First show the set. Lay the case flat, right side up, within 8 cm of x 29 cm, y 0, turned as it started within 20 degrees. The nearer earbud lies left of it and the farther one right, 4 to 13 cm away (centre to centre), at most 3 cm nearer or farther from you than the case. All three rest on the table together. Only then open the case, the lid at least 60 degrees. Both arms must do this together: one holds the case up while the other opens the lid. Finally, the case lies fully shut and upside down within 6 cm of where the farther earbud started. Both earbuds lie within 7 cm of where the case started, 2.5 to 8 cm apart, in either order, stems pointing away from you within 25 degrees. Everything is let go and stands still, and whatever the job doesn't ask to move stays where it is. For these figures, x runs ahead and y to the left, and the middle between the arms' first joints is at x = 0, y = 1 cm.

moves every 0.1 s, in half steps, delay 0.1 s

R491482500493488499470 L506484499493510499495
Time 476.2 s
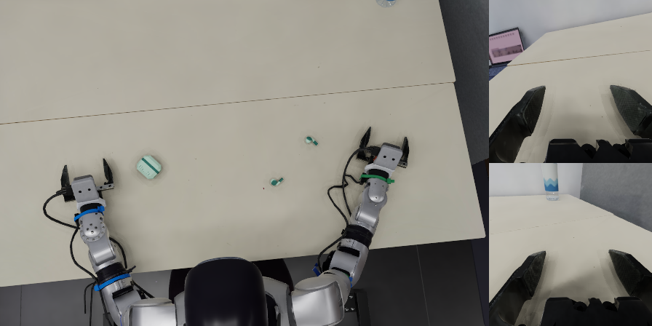C578 R590771329531520593595496469082e555747245 L404768310474523594596520522082e437750226

R484464499486478498470 L511468499486522498495
R465454498481468499483 L524462499478528498500
R451452501481464499500 L534468496478530496500
R438464498479464499500 L544476493478530496500
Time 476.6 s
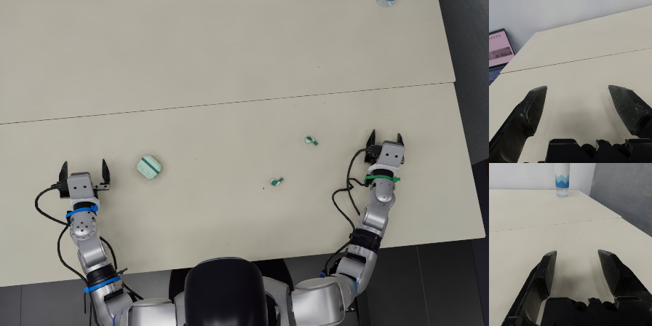C578 R585765328516530594599492485052e559745242 L408762310488533593598521505078e433747225

R436472498478464498500 L548482493476532497500
R434480494478464498500 L553488493476532497500
R435484491478464498500 L553490493476530497500
R435490491478466498500 L554494492478530496500
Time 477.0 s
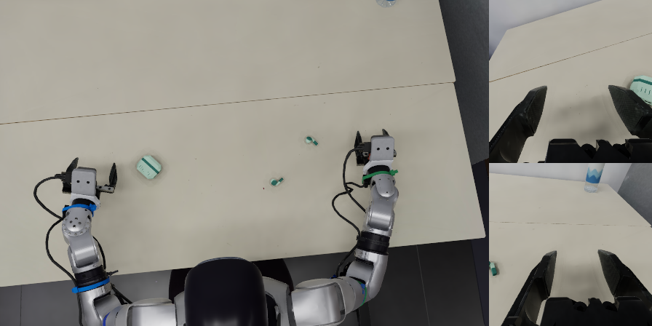C578 R575762327498541591599491506052e563742241 L415759309505545589597519485078e428742225

R435492491478466498500 L553496493478530496500
R435494493478466498500 L552500491476530497500
R435496493478466498500 L552502491476530497500
R435500493478466498500 L552506491476530497500
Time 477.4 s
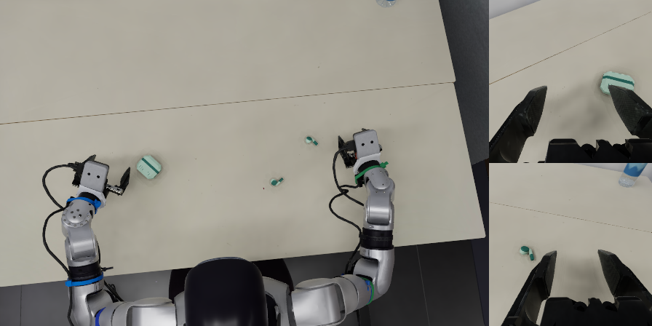C578 R563761326479554582595492529052e566738243 L425758308522557579592514464078e424738227

R437502492477466499500 L550508492477530499500
R461500495486480498500 L529506494484518499500
R470504495487482500500 L521510493484516499500
R471504497488482499500 L521510496485516497500
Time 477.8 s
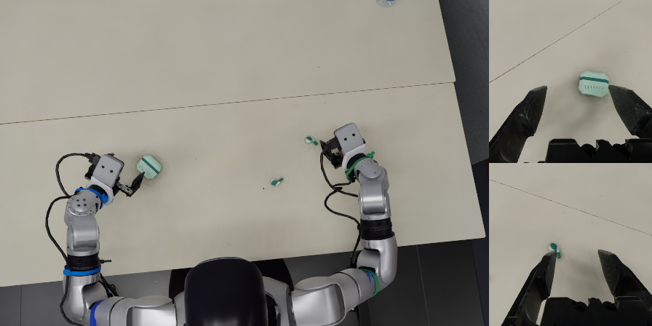C578 R551763324465564568587496549052e568734248 L434759307536566566584508446078e421734232

R468500499488480499500 L521506496486516498500
R484500499492490497500 L510506497490508498500
R492500502495494498500 L506506499493504499500
R493500504496496497500 L505504502496504500500
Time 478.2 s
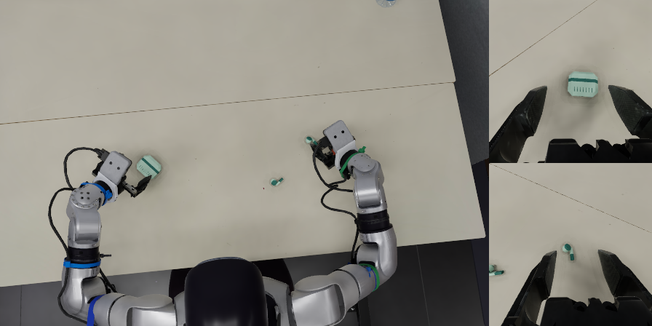C578 R545764323458568560582500558052e567732251 L438761306542570558579503439078e421732235

R494498505497494499500 L506502503496504500500
R494496505497496499500 L504504503496504500500
R497496506499496498500 L504502503496504500500
R495494507499496498500 L504504503496504500500
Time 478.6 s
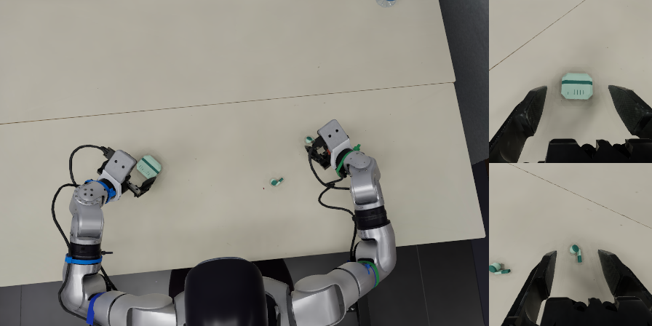C578 R543765323455570556579502561052e567732253 L441762306546571554576500435078e421732236

R496498505499496498500 L505502504
R501494506 L498500505
R506492508 L494496505
R507490510 L492494506
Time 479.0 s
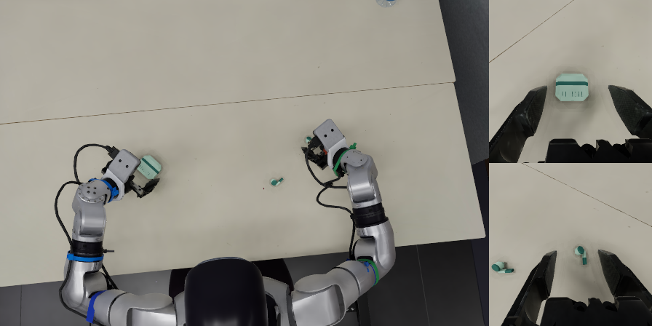C578 R541766322453571552577503564052e567732254 L443763305548572551574498433078e421732237

R509490509 L492492506
R507490510 L492492506
R507488510 L492494506
R507488510 L492492506
R507488510 L492492506
R507488510 L492492506
R508488511 L492494506
R509490509 L492494506
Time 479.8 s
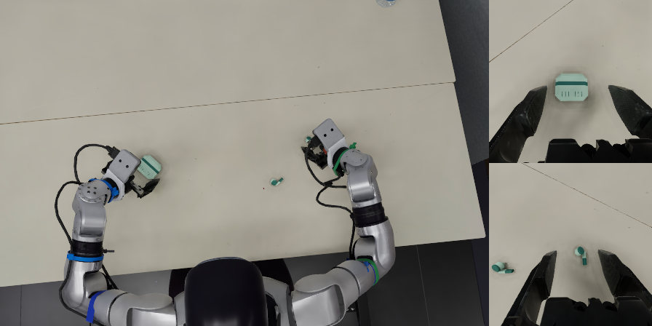C578 R541765323453571553577503564052e567731254 L443763305547572550574498433078e421732237

R508492507 L492494506
R506492508 L494492505
R506492508 L494494505
R508492507 L494494505
R505490506 L494492505
R505490506 L494492505
R505492506 L494492505
R505492506 L493492508
R505492506 L493492508
R505492506 L494494505
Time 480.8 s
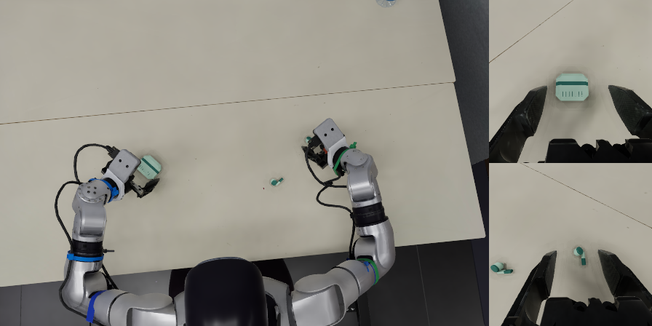C578 R541765323454571553577503564052e567731254 L443763306547572551574498433078e421732238

R505492506 L493496504
R505492506 L493496504
R505492506 L493496504
R505494504 L493496504
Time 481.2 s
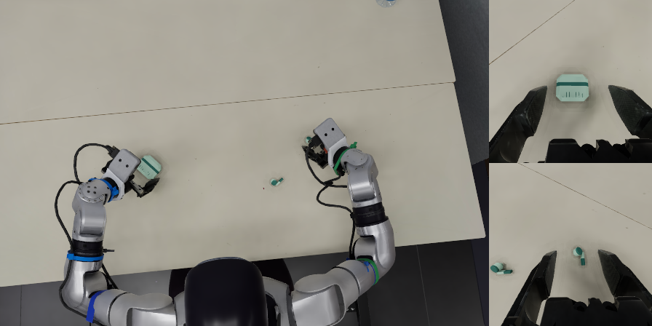C578 R541765323454571554577502564052e566731254 L443763306547572551574499433078e421732238

R504496503 L493496504
R504496503 L495498503
R501510506 L497512506
R498522510 L498526510500500500500
R496530509 L499532512
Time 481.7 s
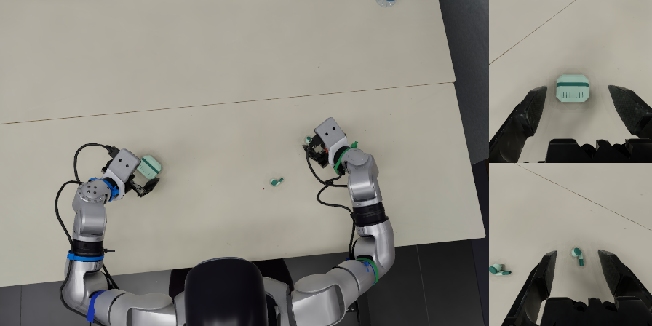C578 R541765324454570554578502563052e566732255 L443764306547572551574498433078e422733238

R495528507 L498528510
R497522506 L497522508
R496518505 L497518508
R496518505 L499516507
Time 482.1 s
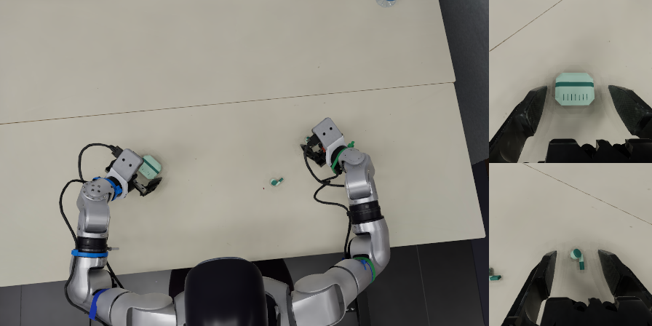C578 R541770325454570554578502563052e565733255 L443769307548572550574498433078e423734239

R496518505 L499514507
R496518505 L499514507
R496514502 L497512508
R496508502 L498506505
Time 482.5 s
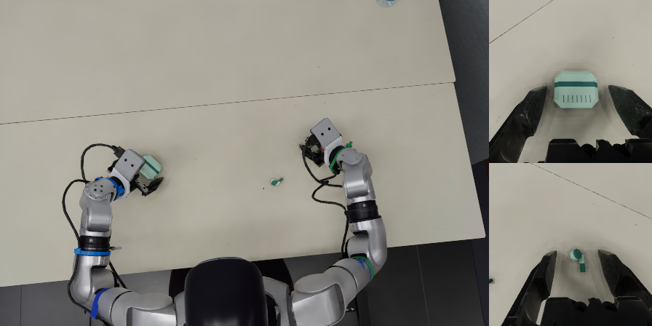C578 R540773326454570554578502563052e564734256 L444772308548572550574498433078e424736239

R496502500 L497500504
R496502500 L497498504
R496502500 L499498503
R496502500 L497498504
R496502500
R496502500
R496500500
hold
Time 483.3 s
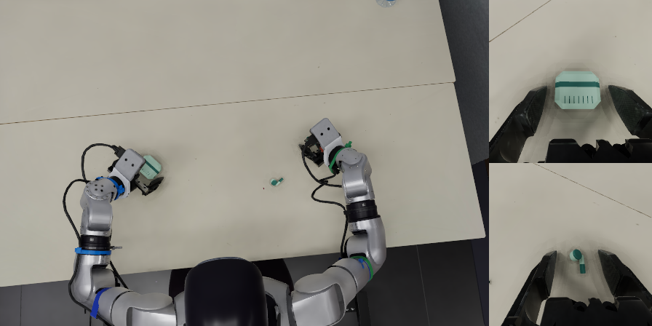C578 R540773326454570554577502563052e563734256 L443772308547572551574498433078e424736239

hold
hold
hold
hold
R499500498500500500460 L500500500500500500460
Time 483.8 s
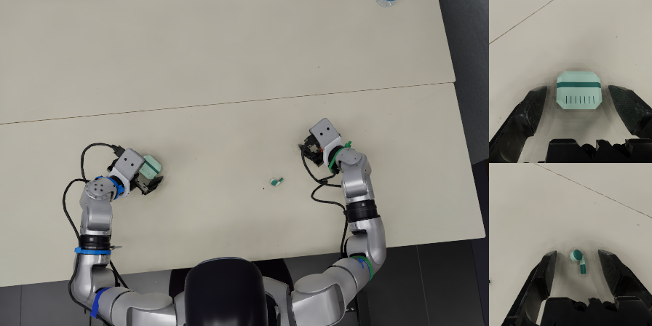C578 R540773326454570554577502563052e563734256 L443772308547572551574498433078e424736239

R500500500500500500460 L500500500500500500460
R500500500500500500462 L500500500500500500467
R502502499499500498481 L500500500500500500478
R502502499499500498484 L502500499500500500478
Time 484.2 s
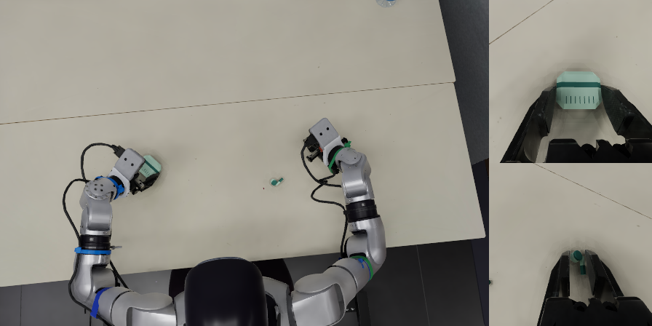C578 R540773326454570554577502564017e563734256 L443772308547572551574499433054e424736239

R502502499500500500484 L502500499500500500478
R502502499500500500484
hold
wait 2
R504502498
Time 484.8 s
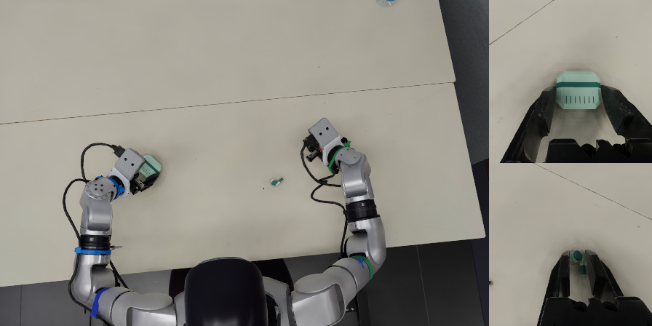C578 R540773326454570554577501564017e563734256 L443772308547572551574499433054e424736239

hold
R492480493498490501490 L506484499
R482460487497478499490 L512466498500502500490
R458452477499466498490 L530456498500506500490
R439456466500462500490 L548450497502506499490
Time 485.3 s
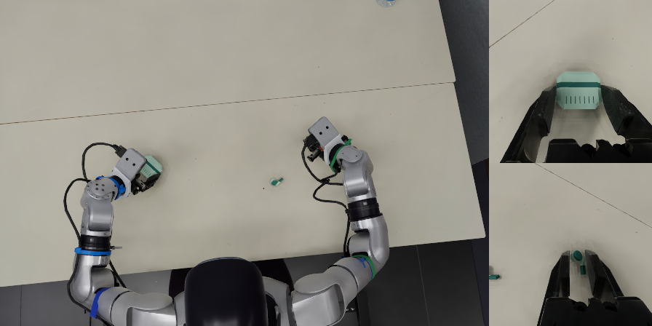C578 R538769325451571550572500570017e564733257 L445769308547573550574499432054e424735240

R449474472499472503490 L541466497
R447480471499474503490 L548476493499504498490
R439484469498470501490 L560480494501506497490
R449486472498474501490 L551484494
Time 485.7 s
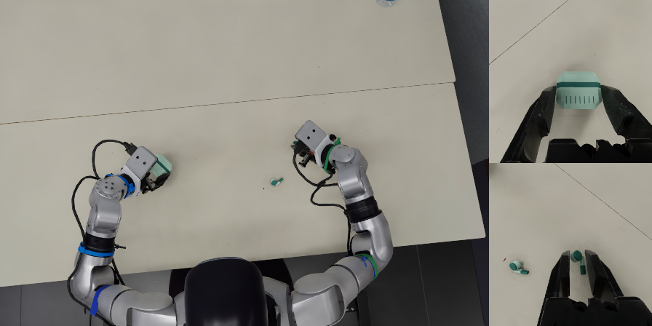C578 R529764320442571540558501582017e565731257 L453764307548573549572499430054e425735241

R449492470498472501490 L554494490500506500490
R441496465498470501490 L562498490
R449496472501474502490 L554498492
R444502471501472502490 L552504491498506501490
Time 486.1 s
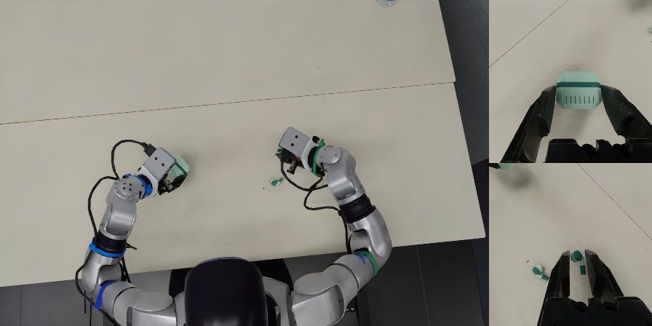C578 R519763315436571529543502590017e564730259 L463762306550572548570500428054e428737244

R438506467500468500490 L561512491498506501490
R448506473500474500490 L554510492498506501490
R455514474500476500490 L541516492499506503490
R458518477500476500490 L536522495
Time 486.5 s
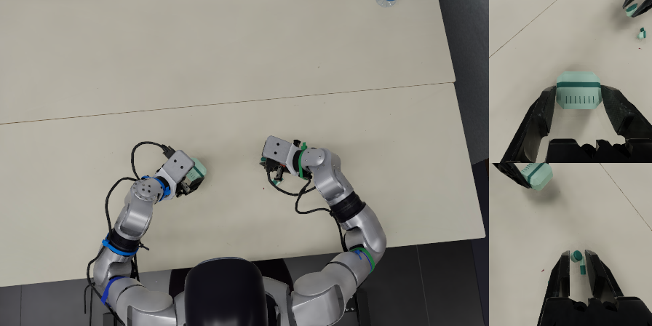C578 R510764309431570518527502596017e562731261 L472764304552572546567499426054e432740247

R457518477500476500490 L540524495500506500490
R471516483500482500490 L528518497
R480518488500486500490 L517518498
R486518494500490500490 L511520499
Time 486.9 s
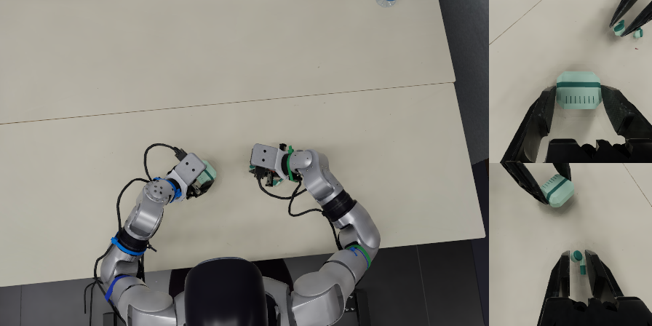C578 R503768305430570508514502599017e559733262 L478767303553572544566498425054e435742247

R487516496501490502490 L509520500
R489516497501492502490 L507516501
R492514497501492502490 L507514501
R492514497500494500490 L507514501500502500490
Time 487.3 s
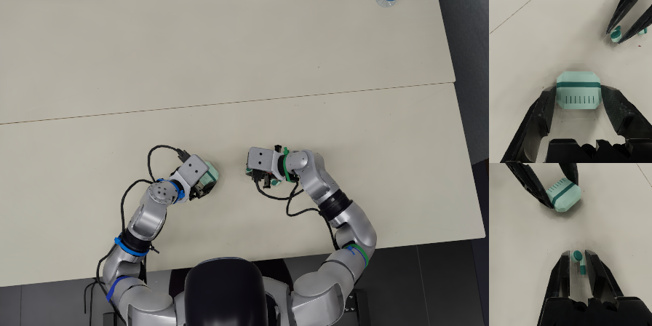C578 R502771305429570505509502600017e558734263 L479770303553573544566499425054e436743246

R491514496500494500490 L506514499
R491508496500494500490 L506512499
R495504498 L506508499
R496500500 L504504500
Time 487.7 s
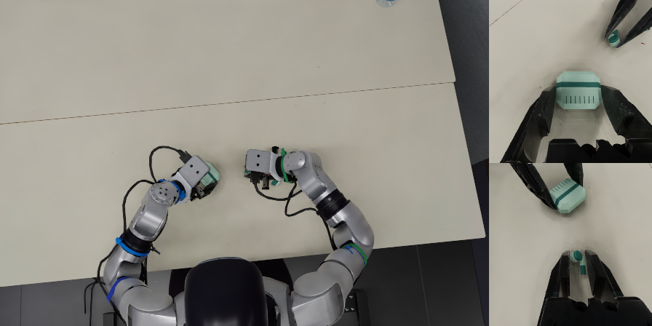C578 R501773304429570503506502600017e557734263 L479771303553573544565498424054e436744246

R496498500 L503502501
R496498500 L504502500
R496498500 L503502501
R496496500 L504502500
R496496500
R496496500
R496496502
R496498500
R498498501
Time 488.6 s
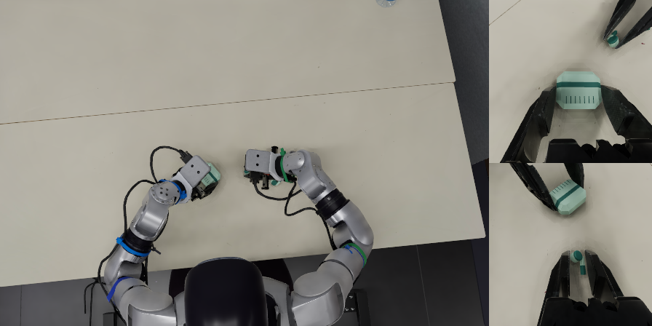C578 R501773304429570503505502600017e557734263 L480772303553573544565498424054e436744246

hold
hold
hold
R498498501501500502520 L500500500500502500520
R498498501501500502520 L500500500500502500520
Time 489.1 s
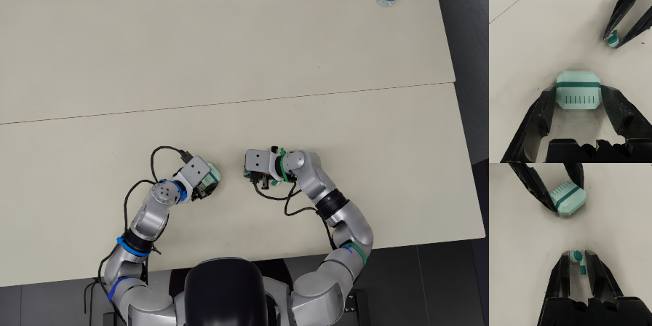C578 R501773304429570503505502600020e557734263 L480772303553573544565498424057e436744246

R498498501500500500515 L498500501501500502515
hold
hold
hold
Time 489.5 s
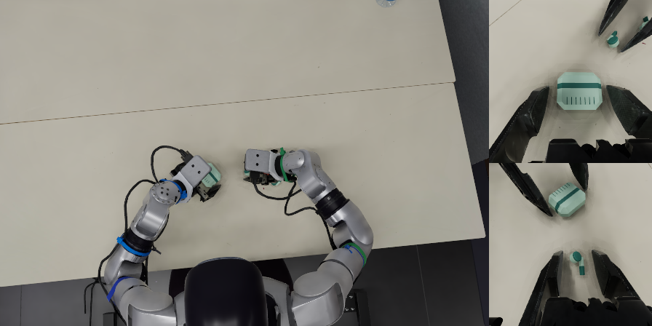C578 R500772304429570503505501600035e557734263 L480772303553572544565499424072e436744246

hold
R504484498 L506474495500508500500
R505468497 L512450494500514500500
R518448495 L538444487499526498500
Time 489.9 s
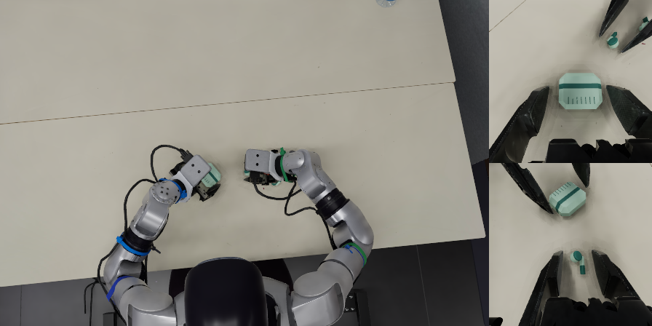C578 R501772304430571502505502600035e557734263 L480769304552573544564501423072e436743247

R527438495 L560450480496534497500
R538438491 L575470479496538497500
R543444487 L582484475495538498500
R531462491 L558498481495524498500
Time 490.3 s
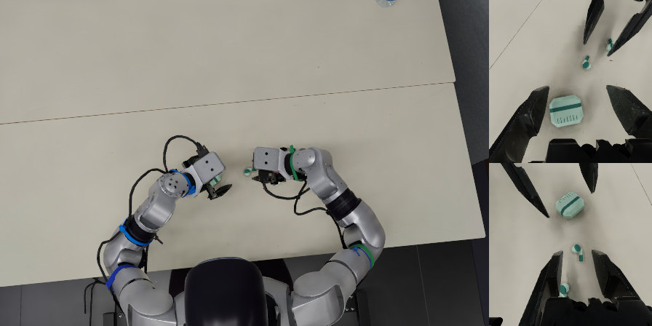C578 R506762303430571503505501600035e562729262 L490760302561572534547502412072e438738255

R535466489 L556504487496524500500
R546466485 L566506488496530500500
R541472488 L554504492497524499500
R531470491 L547510491497522499500
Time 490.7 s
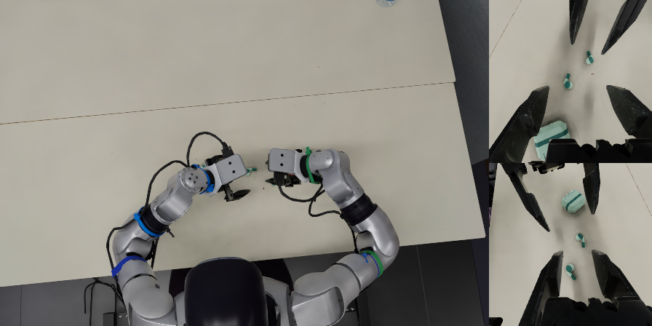C578 R514757300430571502505502600035e567726259 L502760300566572522531500405072e443736261

R529472491 L546510494497520499500
R534474491 L547508496500520500500
R524480494 L533508499500514500500
R521482496 L526508498500512500500
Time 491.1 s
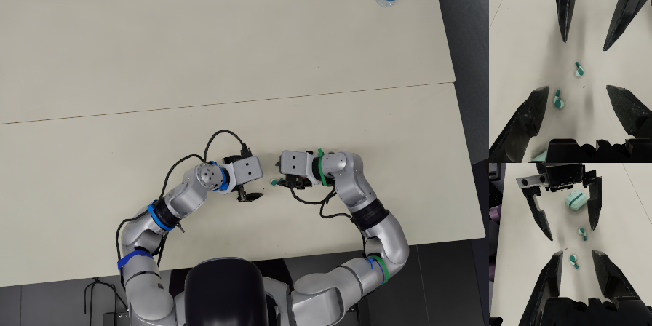C578 R519753299430571502505502600035e570723256 L510761298568572512519499402072e447735264

R517484498 L524506499500510500500
R515486499 L521506501500508500500
R512488498 L519506501500506500500
R512490498 L517504502499506498500
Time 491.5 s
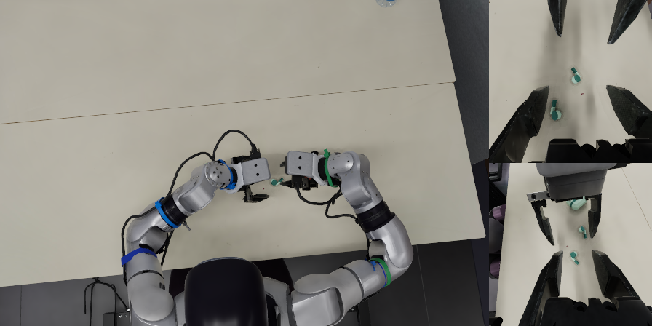C578 R521751298429571502505502600035e572722254 L514763298568573508513499401072e450734265

R514488497 L517504502499506498500
R513488500 L517502502502506499500
R512490501 L514502502
R507494501e508484494 L507500501
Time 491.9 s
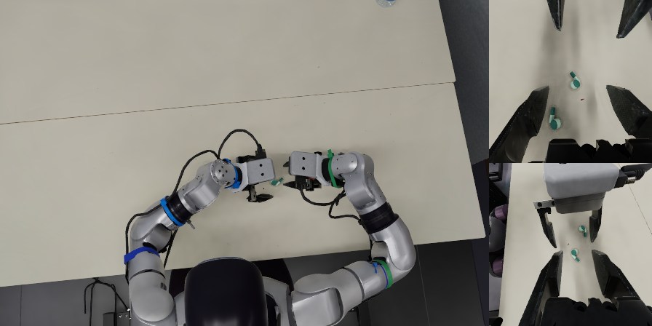C578 R522750297429570502504502600035e572721254 L517764297569573506510499400072e452734266

R507496501e506486495 L504498503
R507500501 L504496503
R504500503 L502496504
R505500502 L502496504
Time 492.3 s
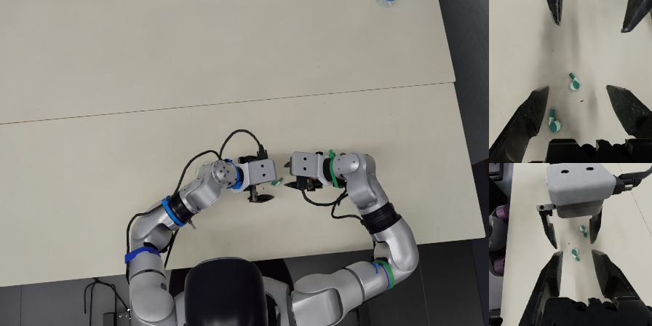C578 R523749297429570502504501600035e573719253 L517764297568573506509499400072e453734266

R503500501 L502496504
R503500501 L502496504
R504500500 L502496504
R504500500 L503496501
R504500500 L503496501
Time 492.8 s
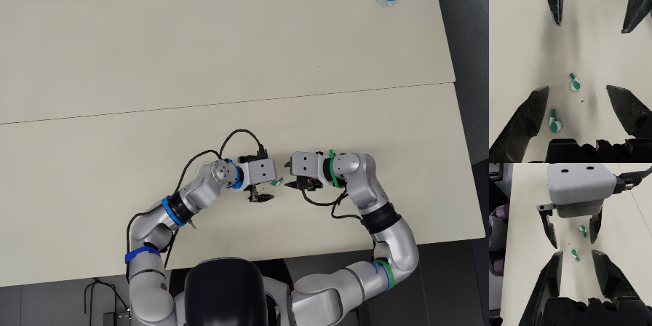C578 R523749297429570502504502600035e573719253 L517764297569573506509500400072e453734266

R503500501
R503500501
R504500503
R504500503
R504500503 L505512502499500498480
L508524503499500498480
L508530503500500500489
L506530499
